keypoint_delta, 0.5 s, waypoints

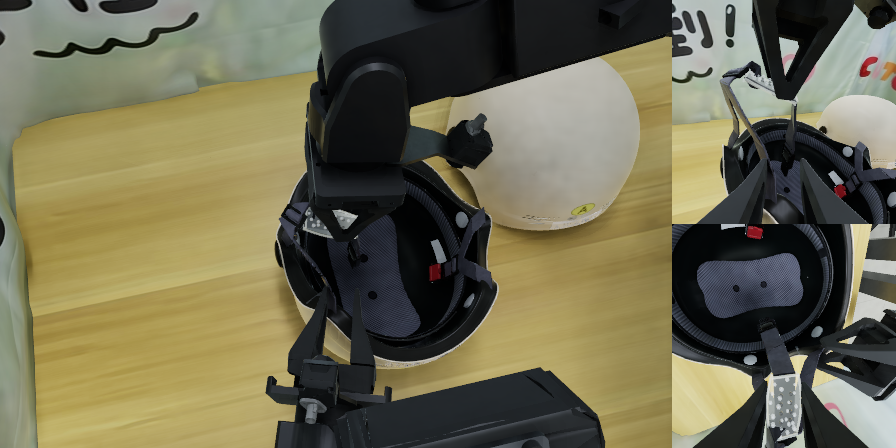R 6 487 163, -8 93 -35, 10 -34 -94, 25. L 4 529 98, 10 11 99, 99 -9 -9, 25. Camera 726, 0 95 31, 100 0 0

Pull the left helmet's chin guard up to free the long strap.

R501500502501498493499501504 L512503509505510497496508498
